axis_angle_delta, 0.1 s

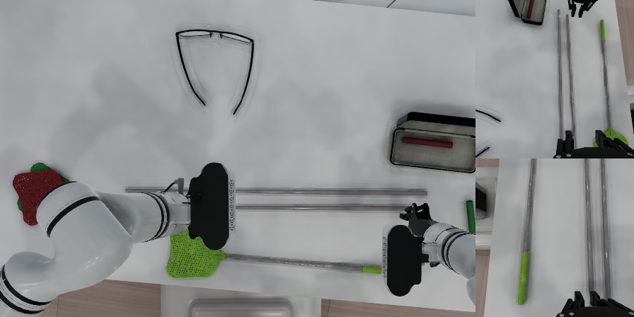R 295 -297 50, -1 2 -100, 100 -1 -1, 17. L 336 52 143, -11 -32 -94, -99 -1 12, 39. Camera 454 -5 860, -5 2 -100, 1 -100 -2

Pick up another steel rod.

right position: 1.7 -3.6 -0.2; rotation: -0.97 -0.15 -0.19 1.1; gripper: 1.7
left position: 0.5 -3.5 -0.9; rotation: -0.73 0.69 0.02 1.5; gripper: 4.0
